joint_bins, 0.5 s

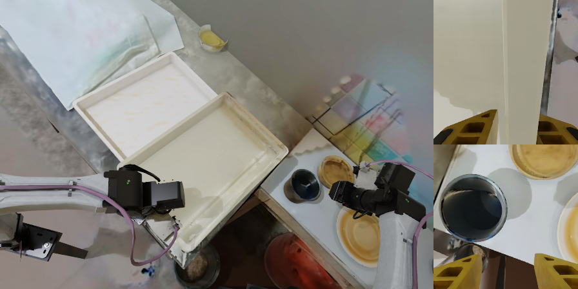R joints -16 87 82 -62 -4 -9, 339 -482 201, 40 -4 -91, -11 -99 0, 42. L joints -69 102 89 -64 -7 54, 159 52 146, 20 -17 -97, -82 51 -26, 17. Camera 0 1 884, 48 -8 -87, 23 -95 22

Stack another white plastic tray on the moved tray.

128 128 128 128 128 128 114 130 123 147 122 121 134 0
